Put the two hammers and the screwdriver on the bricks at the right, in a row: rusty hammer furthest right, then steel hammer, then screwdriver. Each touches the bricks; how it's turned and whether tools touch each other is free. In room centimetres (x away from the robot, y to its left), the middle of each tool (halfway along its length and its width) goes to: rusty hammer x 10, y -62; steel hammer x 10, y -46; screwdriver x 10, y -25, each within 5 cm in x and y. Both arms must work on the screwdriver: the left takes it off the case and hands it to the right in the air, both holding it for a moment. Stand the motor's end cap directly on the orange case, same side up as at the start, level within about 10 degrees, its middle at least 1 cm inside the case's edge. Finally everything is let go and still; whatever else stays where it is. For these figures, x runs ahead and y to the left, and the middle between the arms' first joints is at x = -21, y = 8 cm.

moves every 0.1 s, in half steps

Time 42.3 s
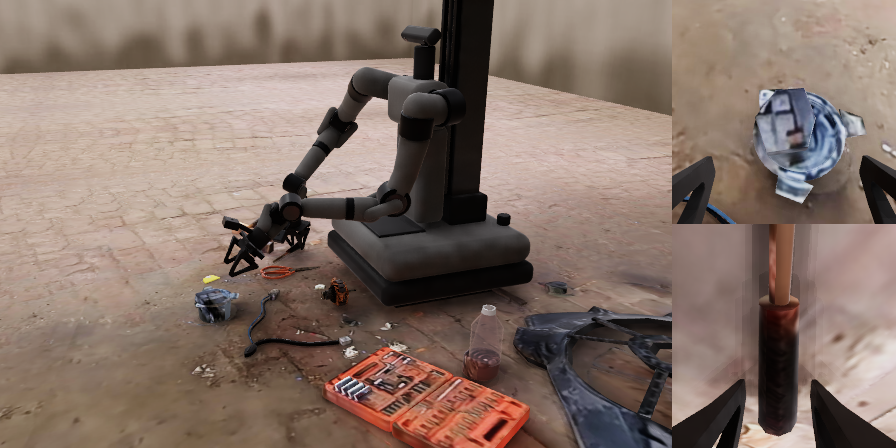C520 R466722787511598519413500550041e506610804 L425687662429567478470500595089e539641680

hold
hold
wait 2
R500478500 L487522495501504503500
R500456500 L476542491502506505500
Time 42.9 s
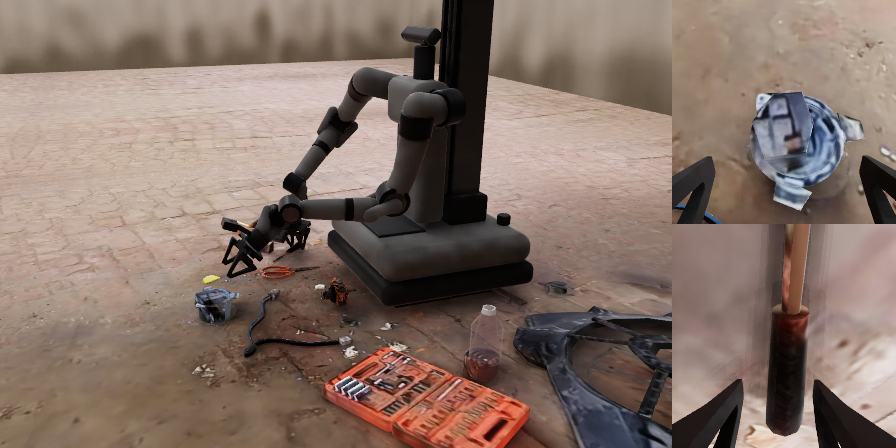C520 R466720784510598516413501549043e506609805 L423689662428566479471499596089e538641679

R493428512499500502500 L474562490502506505500
R482406532 L472562494502506505500e465478515
R465394545502500505500 L477552498e461476520
R452390544495498507500 L482542508
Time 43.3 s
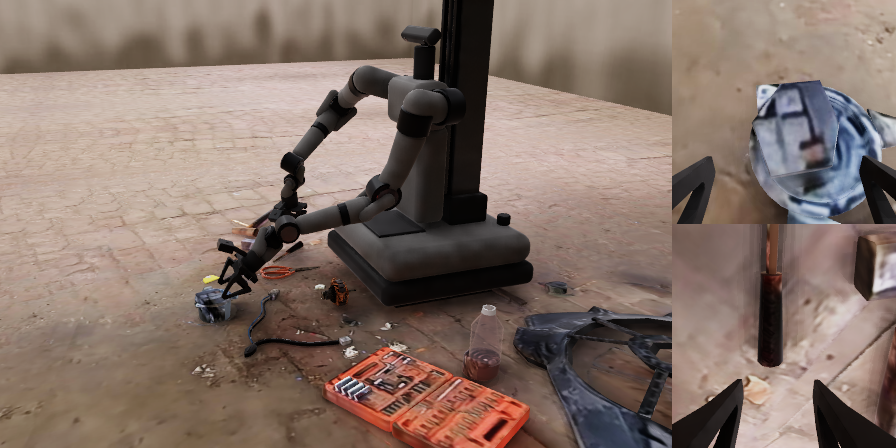C520 R462703787508599513412501548043e506595811 L420702659426565482473497596089e532637680

R441388547489498507500 L483528513
R427386542486496510500 L487520502
R421386542485494512500 L489506500
R429392538483494511500 L492498505
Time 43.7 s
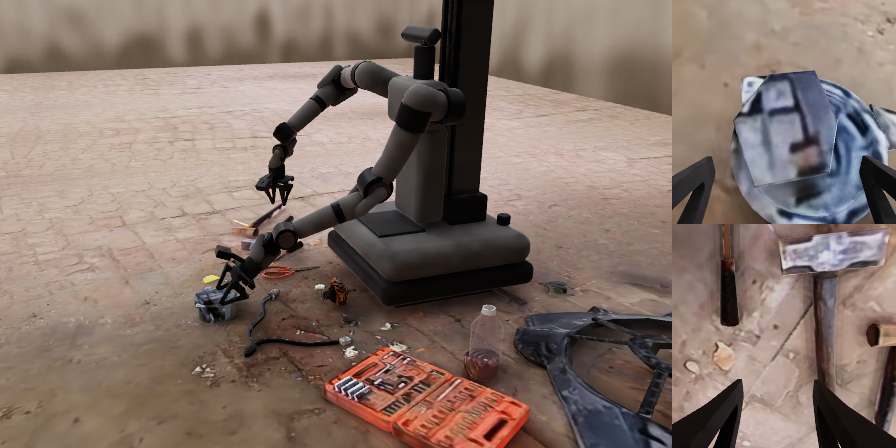C520 R448681794502600502410501544043e508577816 L418706660426565482474497596089e526632680

R445412533487496508500 L495496502
R455428531492498505500 Le500502513
R477462517 Le502504513
R492486505 L502502507
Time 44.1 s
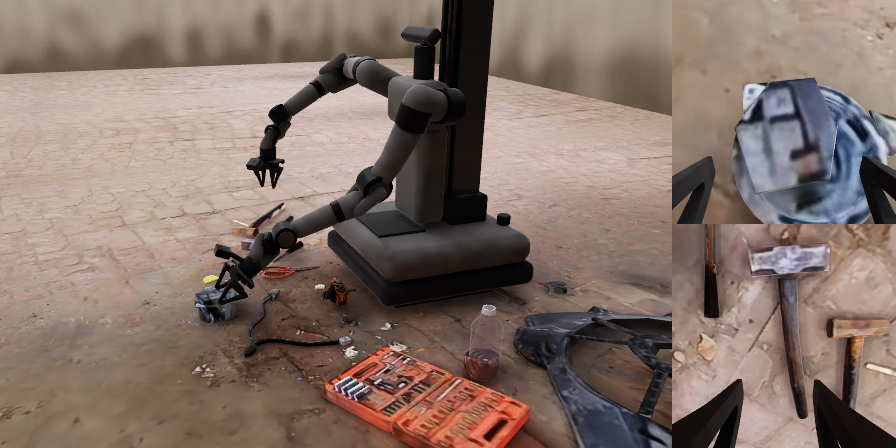C520 R440670798498600496410499543043e510570817 L418706660426565482474497597089e526632681

L499500504
hold
hold
hold
hold
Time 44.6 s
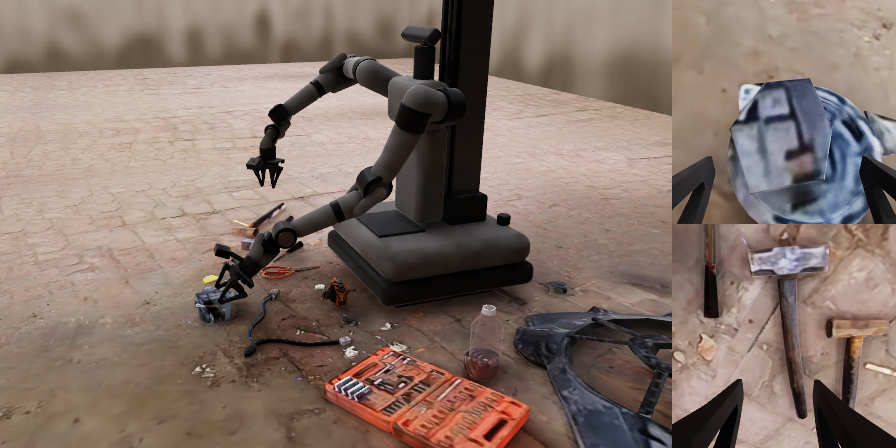C520 R440669798498600496410500543043e510569817 L417706660426565482474497597089e526632681

hold
hold
hold
hold
L498500499500500500460
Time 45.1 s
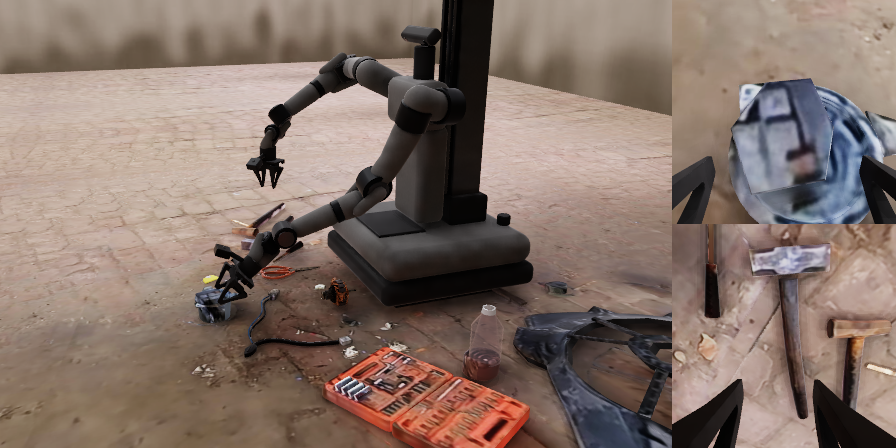C520 R441670798498600496410500543043e510569817 L417706660426565482474497597082e526632681

L496500499500500500460
L496500501500500500460
L495498502500500500460
L497482501500500500460
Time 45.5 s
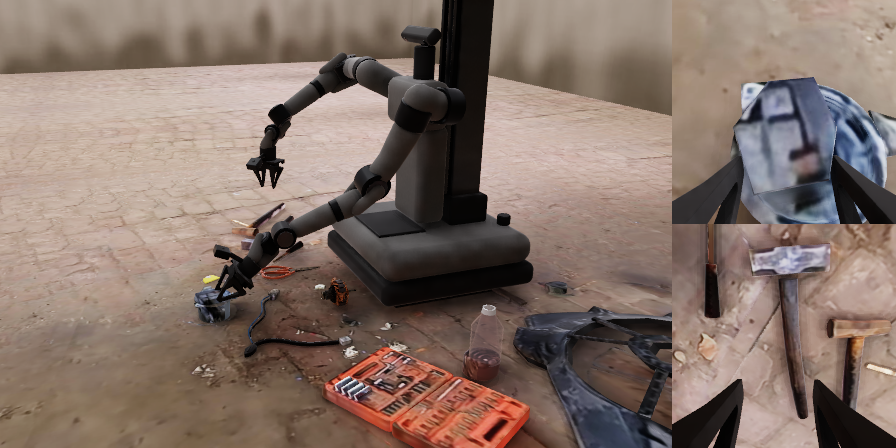C520 R441670798498600496410500543043e510569817 L417706660426565483474497597053e526632681

L501466498499500502460
L502444490499500504460
L501430479
L498424476497500508490e528522512
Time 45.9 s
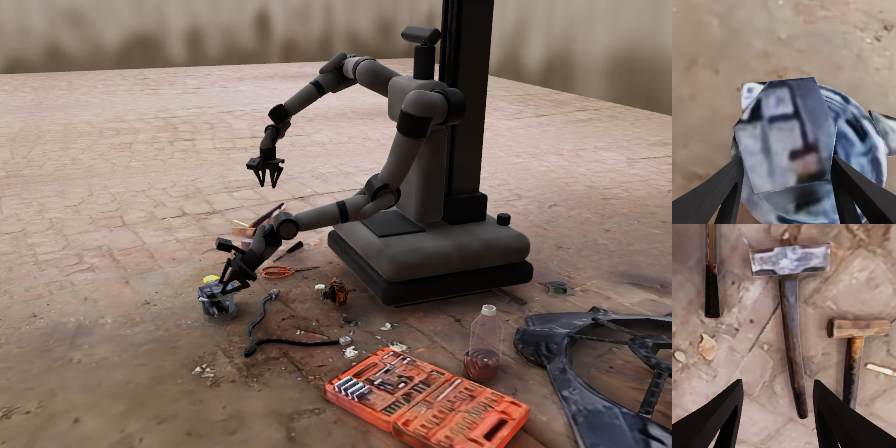C520 R441669798498600496410500543043e510569817 L420699657428567483474497596053e532637683

L499430478498500506490e521516512
L499458491
L490474503
L487480506500502506490
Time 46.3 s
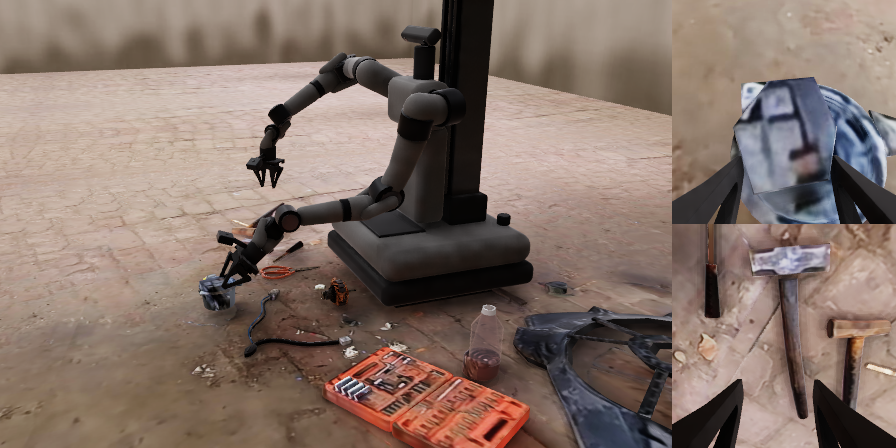C520 R441669798498600496410500543043e510569817 L422695655428567482473497596053e535639684

L487480502500502506490
L485476501498502506490
L485478499498500506490
L489482500
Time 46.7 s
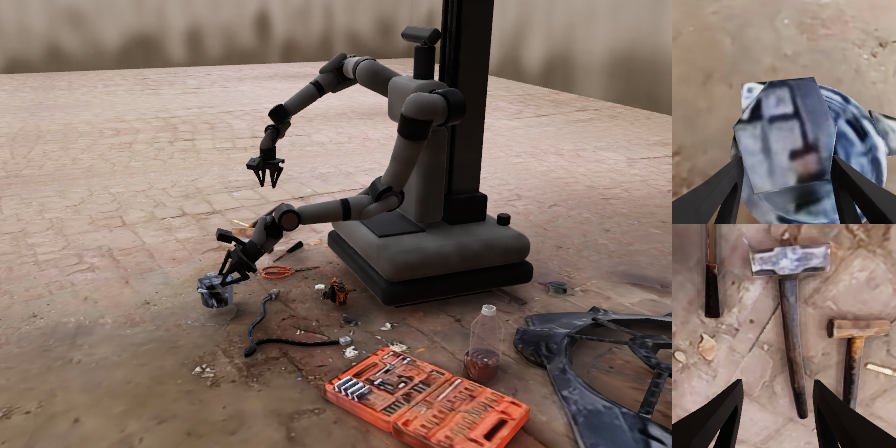C520 R441669798498600496410500543043e510569817 L421693655427566482474497597053e535639684

L496490501
L497496501
hold
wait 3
L521502476500496500490
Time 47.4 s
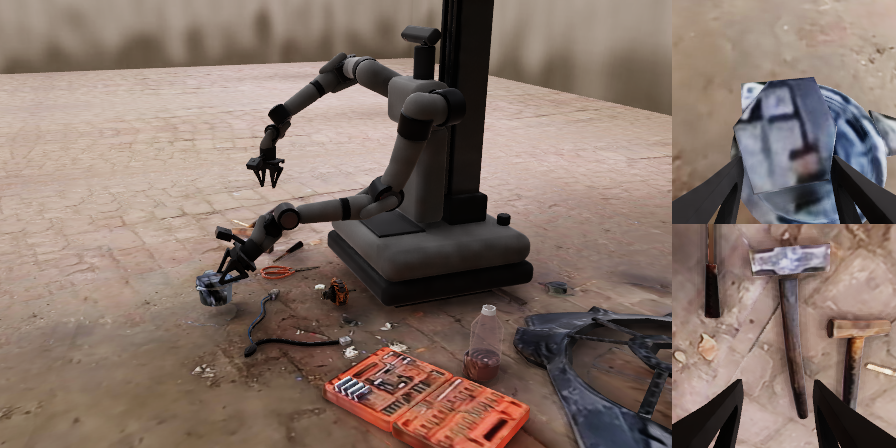C520 R441669798498600496410500543043e510569817 L420691655426565482474496596053e536640684

L540500453500492500490
L567500420498488499490
L585508405501484496490
L594508394499482496490
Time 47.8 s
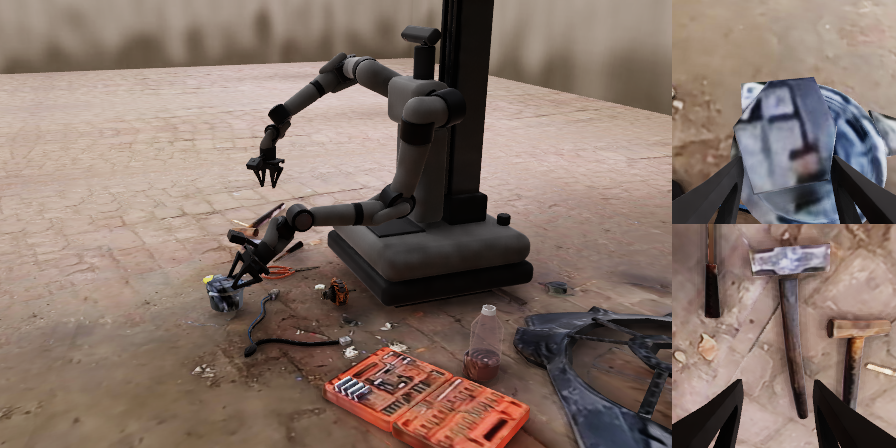C520 R441669798498600496410500543043e510569817 L432689640428564475465497593053e544645682

L596506394499482497490
L592504397501482498490
L593502395501482498490
L593500395500482500490
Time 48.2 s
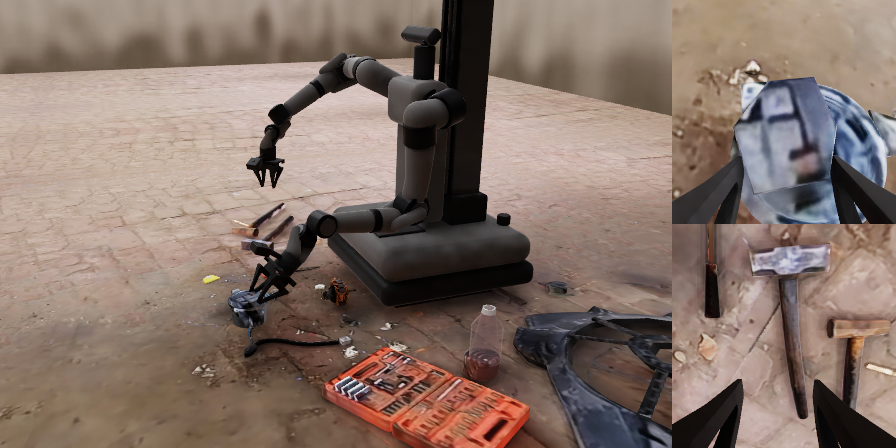C520 R441669798498600496410500543043e510569817 L450689619432564466452496588053e553648680

L593498395498482499490
L594500398499482497490
L594498400501482498490
L598496406501484498490
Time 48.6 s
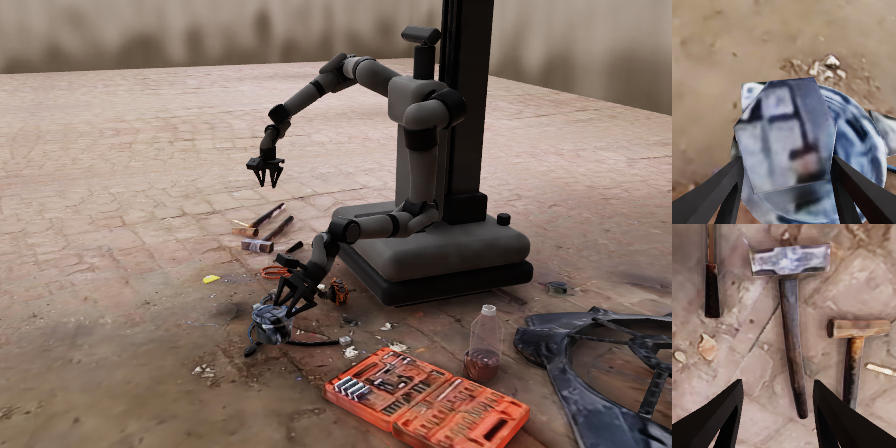C520 R441669798498600496410500543043e510569817 L468688599437565457441496580053e559650677

L603496410498484499490
L611500417498482499490
L617504423499482497490
L616502425499484497490
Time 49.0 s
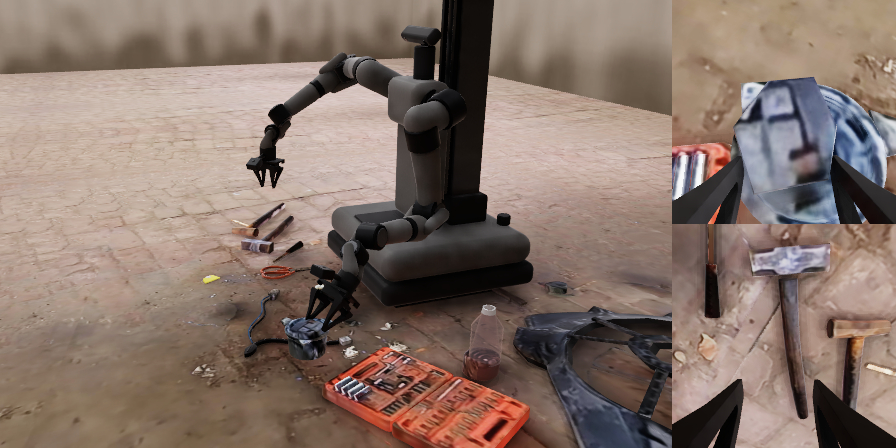C520 R441669798498600496410500543043e510569817 L490689582443565449431496572053e565651676

L618500426498484499490
L618498426498484499490
L618498426498484499490
L617500423499484497490
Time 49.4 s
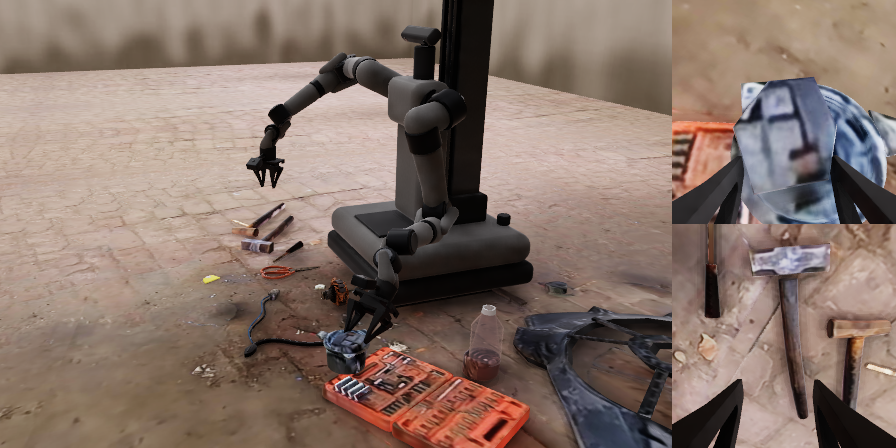C520 R441669798498600496410500543043e510569817 L513688568450565442422496563053e570651673

L621504425501482498490
L616502425499482497490e510492472
L610496425498484499490
L586506438498488499490
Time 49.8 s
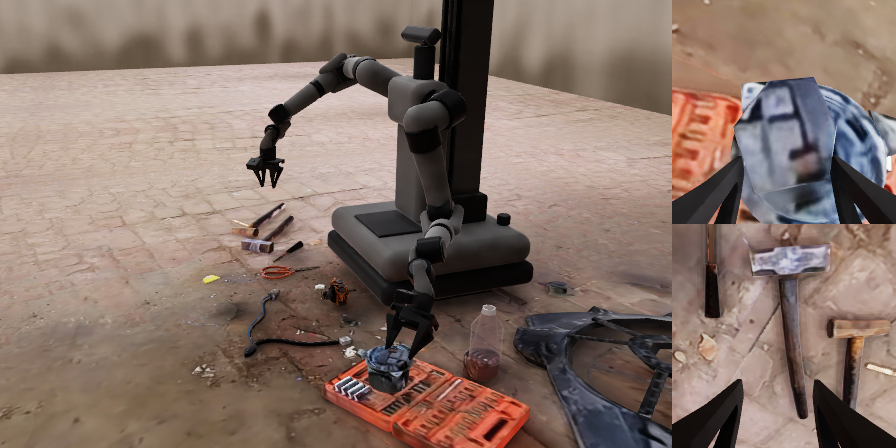C520 R441669798498600496410500543043e510569817 L535691555458565437415496552053e572649668

L574514448496490499490
L543528469
L528532480
L517524487
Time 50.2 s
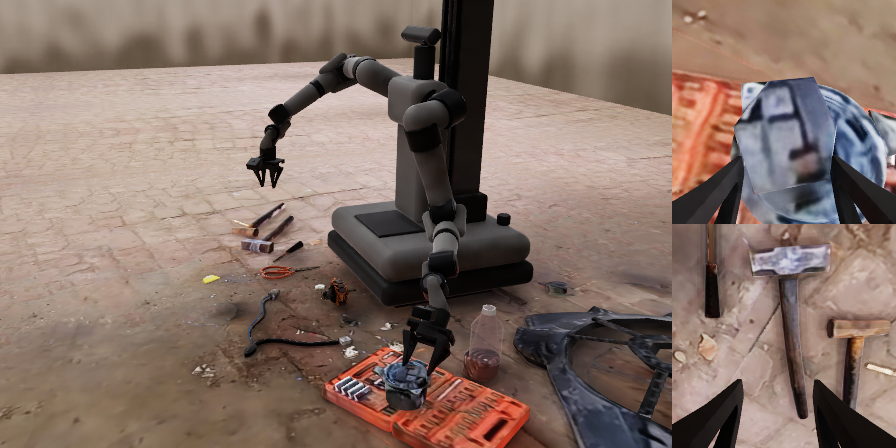C520 R441669798498600496410500543043e510569817 L542698550460565435413496550053e573648665

L510514491
L506500489
L507496492
L509496493
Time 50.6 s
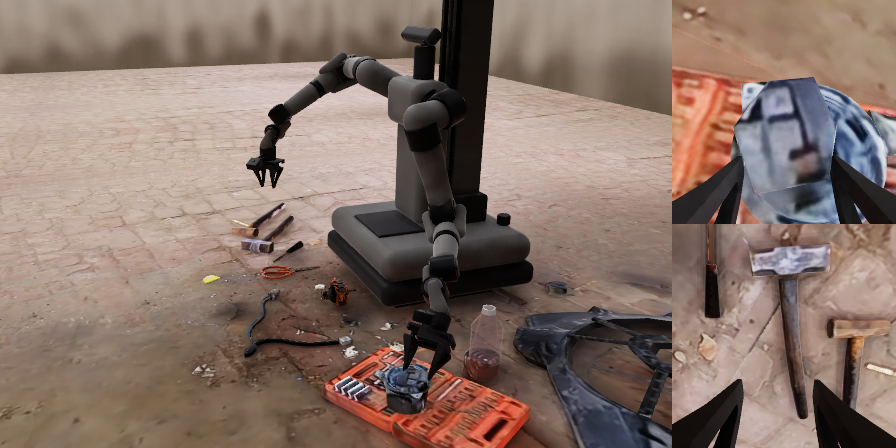C520 R441669798498600496410500543043e510569817 L542699550460565435413496550053e572648665

L509496493
L508496495
L508496495
L508496495
L505498498
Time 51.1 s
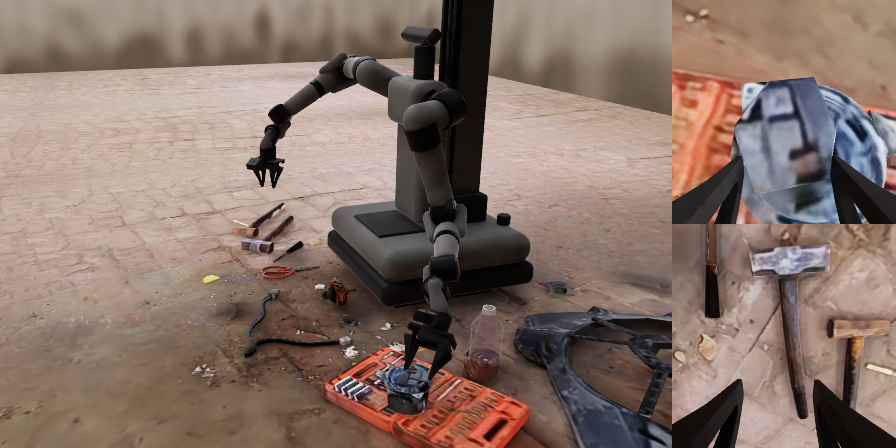C520 R441669798498600496410500543043e510569817 L543699549460565435413497550053e573648664

L504500499
L504502499
hold
hold
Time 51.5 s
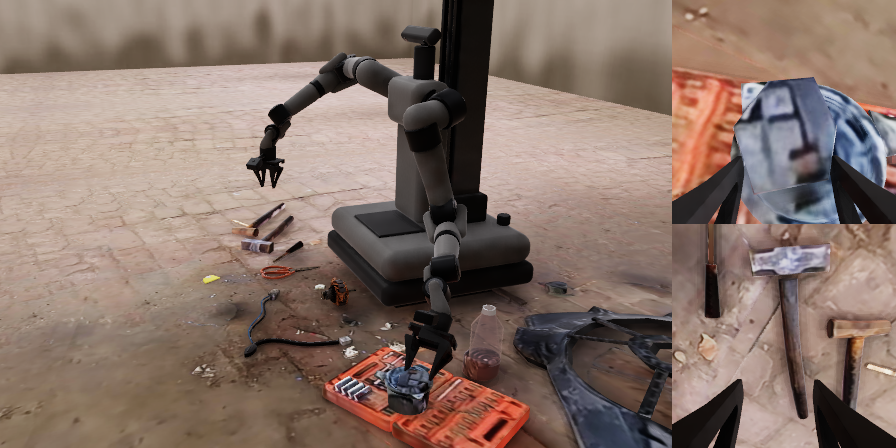C520 R441669798498600496410500543043e510569817 L543699549460565435414497550053e573648664

hold
hold
L503498499500498500534
L500498500500498500534
L500500500500500500529
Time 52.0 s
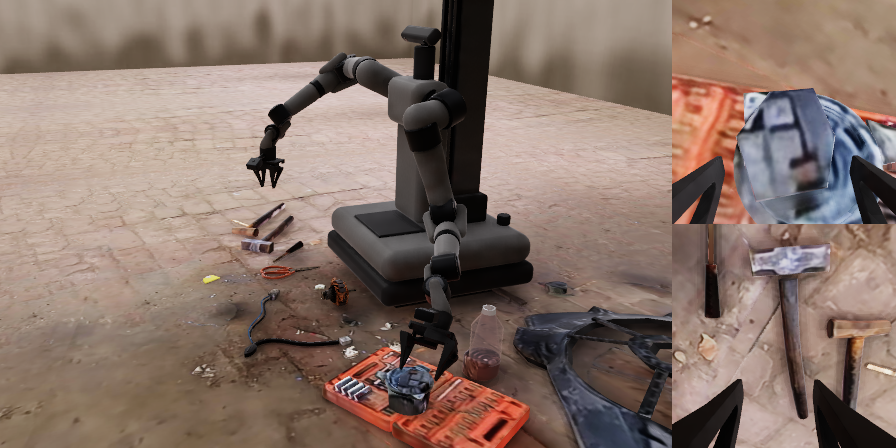C520 R441669798498600496410500543043e510569817 L543697548460563434413497550081e573648664

L502510507503500499509
L504512508
L504512508
L502510507
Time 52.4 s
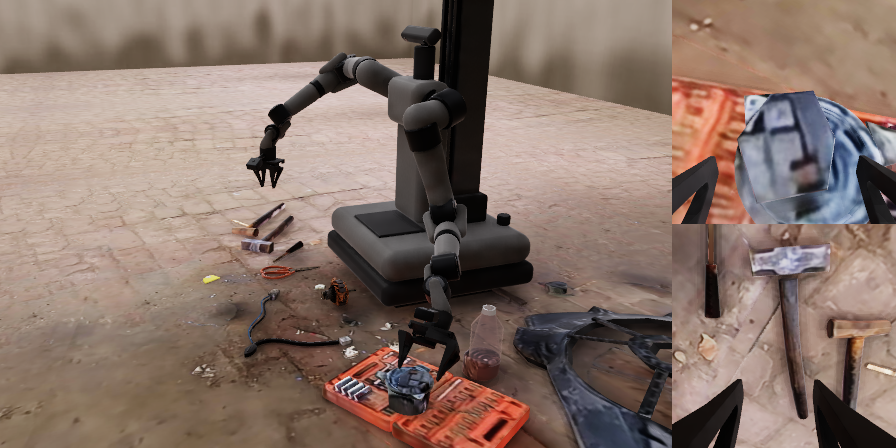C520 R441669798498600496410500543043e510569817 L543697548460563434413497550085e573648664

L502486505
L500464506
L504428508
L512408515
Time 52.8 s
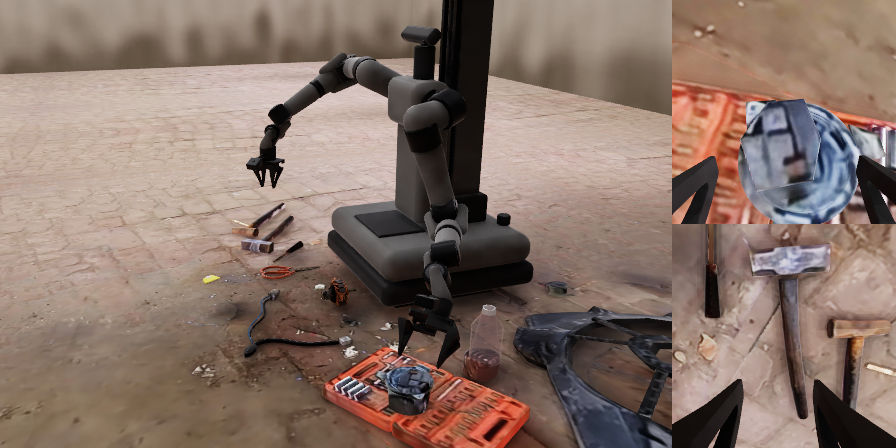C520 R441669798498600496410500543043e510569817 L543688550460564435413497550085e574648666

L518412521
L518428526
L509464516
L503490503
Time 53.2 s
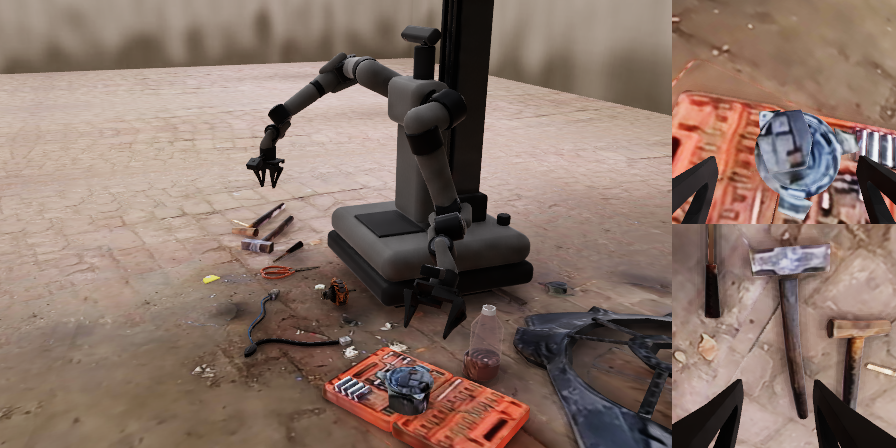C520 R441669798498600496410500543043e510569817 L546675553460564434413498550085e577649668

hold
hold
hold
hold
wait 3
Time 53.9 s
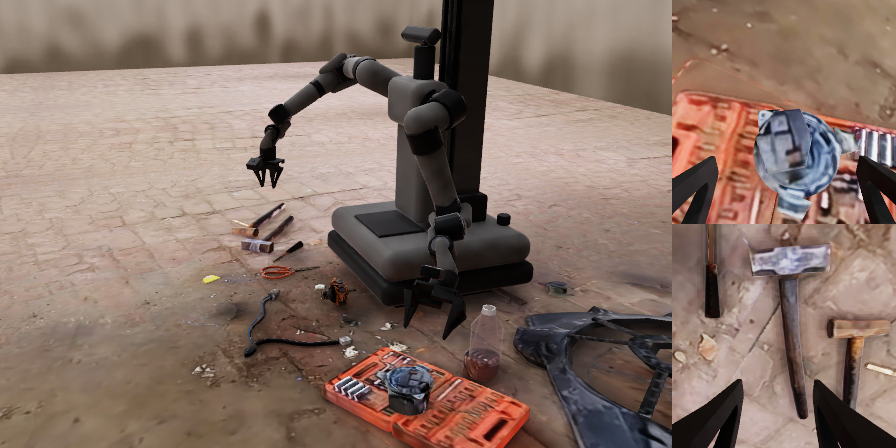C520 R441669798498600496410500543043e510569817 L546675553460564434413497550085e577649668

hold
hold
hold
hold
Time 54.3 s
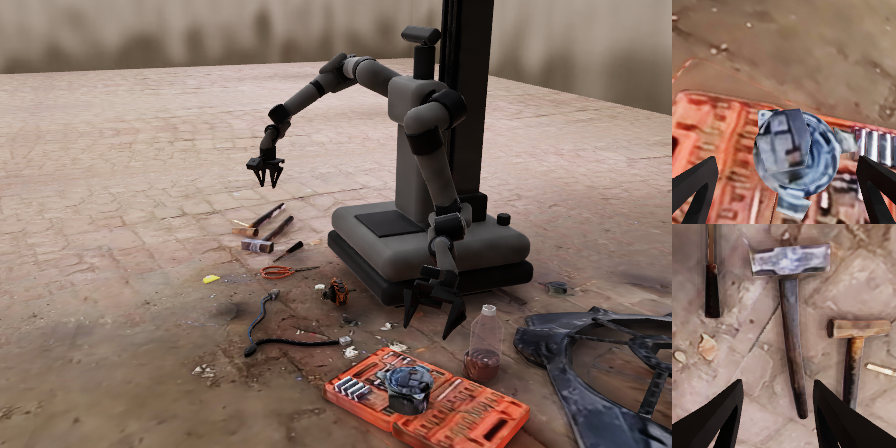C520 R441669798498600496410500543043e510569817 L546676553460564434413497550085e577649668

hold
hold
hold
hold
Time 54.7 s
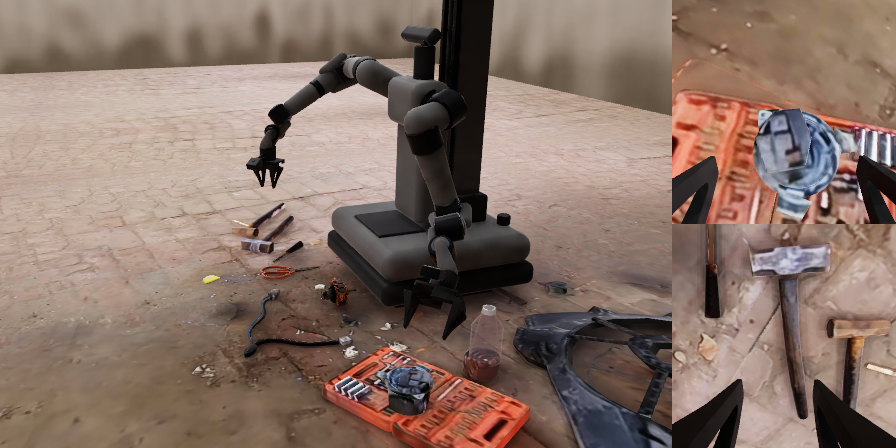C520 R441669798498600496410500543043e510569817 L546676553460564434413497550085e577649668

done
